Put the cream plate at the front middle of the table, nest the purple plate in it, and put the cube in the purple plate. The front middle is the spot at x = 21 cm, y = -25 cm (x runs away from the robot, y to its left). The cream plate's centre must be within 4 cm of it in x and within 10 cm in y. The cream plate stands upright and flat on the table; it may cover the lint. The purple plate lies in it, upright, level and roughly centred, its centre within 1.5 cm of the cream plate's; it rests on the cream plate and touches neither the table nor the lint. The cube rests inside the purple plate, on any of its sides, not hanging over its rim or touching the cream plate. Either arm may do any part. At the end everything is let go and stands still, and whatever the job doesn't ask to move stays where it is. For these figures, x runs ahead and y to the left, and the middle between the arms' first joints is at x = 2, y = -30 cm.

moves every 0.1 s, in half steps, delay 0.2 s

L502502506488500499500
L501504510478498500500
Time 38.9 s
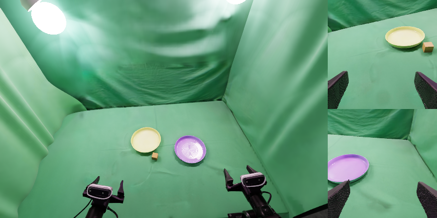C546 R581681333490529595599495512100 L440685324505532595598518488100

L503502518466498499493
L502498524460498499493
L506502533456496497491
L505504536454494493493
L507508545455492491488
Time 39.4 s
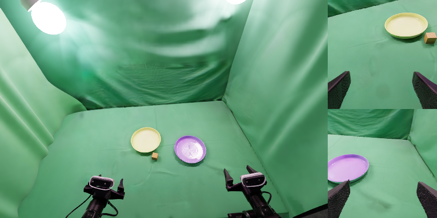C546 R581681333490529595599495512100 L440687327504551586597517486092

L508508551455490489491
L510510559457490489486
L511512565457488487489
L512514575457484483482
L512516581459482479486
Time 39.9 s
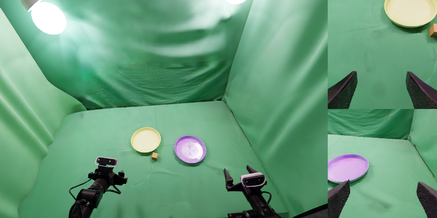C546 R581681333490529595599495512100 L441688337503576565599508487072

L510512557473488484494
L512512557477488482483
L513514567475488482483
L513512567477488482493
L513512571479488480486
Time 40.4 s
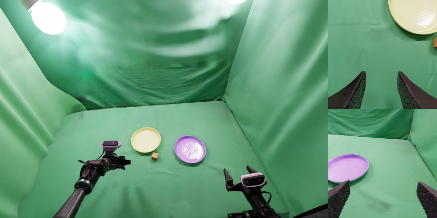C546 R581681333490529595599495512100 L443692351506589546600495497043

L512514575480488478486
L514514579480488478493
L516516581482490477500
L516514577484490477500
L515514569486492479500
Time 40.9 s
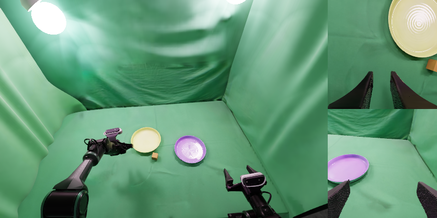C546 R581681333490529595599495512100 L444695367514593533598482508026

L514510557489494481500
L511506535493496487500
L510504527495498490500
L510504527495498490500
L508504529495498490500
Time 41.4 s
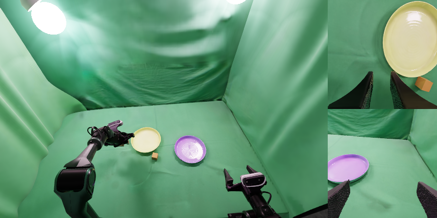C546 R581681333490529595599495512100 L446698379523593527595472516026

L508504525497498492500
L508504521497498492500
L508502521499498492500
L508502521497498492500
L506502521497500492500
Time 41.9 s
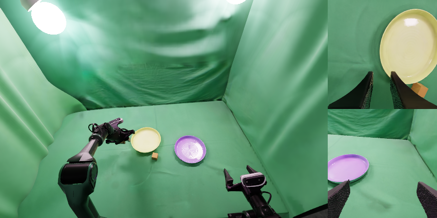C546 R581681333490529595599495512100 L447699384527593525593468518026

L507502515498500494500
L505500508
L506500504
L504498504
L506498504
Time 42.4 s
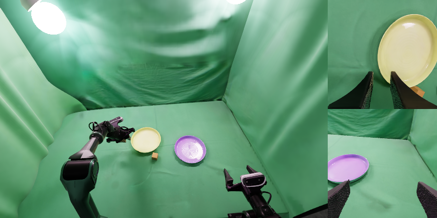C546 R581681333490529595599495512100 L447699387530592525592465519026

L506498504
L504500502
hold
hold
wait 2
L501524508
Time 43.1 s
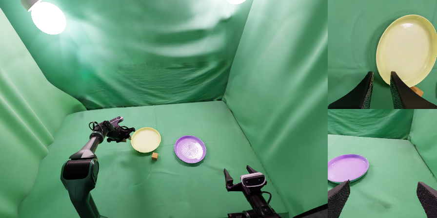C546 R581681333490529595599495512100 L447699387531592525591464519026

L501550516
L502566522
L502570522
L505556516
L509544511
L512534507
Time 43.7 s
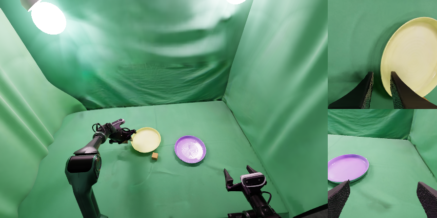C546 R581681333490529595599495512100 L447709391531592524591464519026

L512530505
L510522503
L506514500
L504508498500500502488
L504506496500500502488
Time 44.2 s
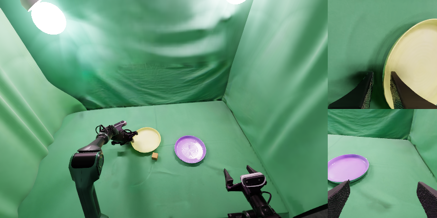C546 R581681333490529595599495512100 L449715392531592525591464519026

L504506496500500502494
L504506498
L502504498
hold
L498502498500500500487
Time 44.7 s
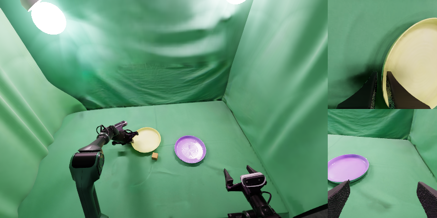C546 R581681333490529595599495512100 L449715392531592525591464519014

L498502498500500500487
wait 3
L498476500
L498452500
L498424498
L500400502
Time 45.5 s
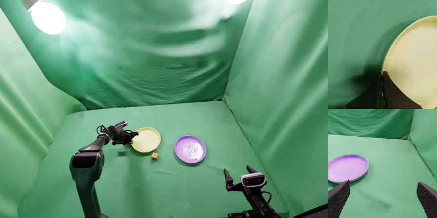C546 R581681333490529595599495512100 L449715392530592524592465519002

L500416506
L500446506
L500470504
L500478504
L500478506
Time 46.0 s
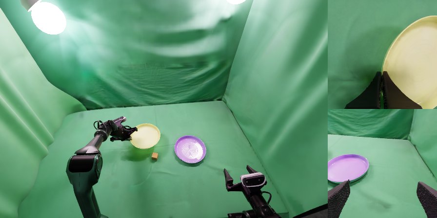C546 R581681333490529595599495512100 L449705392530592523592465519002

L500480506
L498486504
L500494502
hold
hold
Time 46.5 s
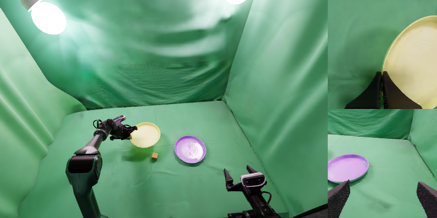C546 R581681333490529595599495512100 L450702392531592524592464519002

hold
L512502473500508500499
L526502446500516500499
L524504450500516500499
L534506444502518500499
L541506437502520500499
L546508425502524498499
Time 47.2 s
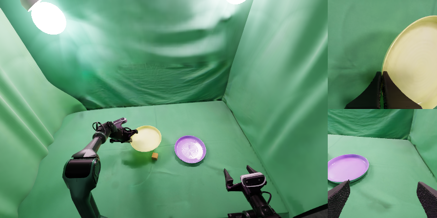C546 R581681333490529595599495512100 L451702385532592522593465514002

L536506445500520498499
L536506443500520498499
L539506435502520498499
L546508421500524498499
L537508441500520500499
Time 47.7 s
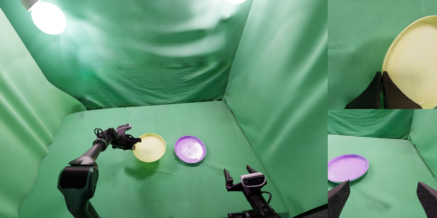C546 R581681333490529595599495512100 L458702373535592518594465501002

L537508441500520500499
L539508433500520498499
L544510421500524498499
L535510438500520498499
L535512438500520500499
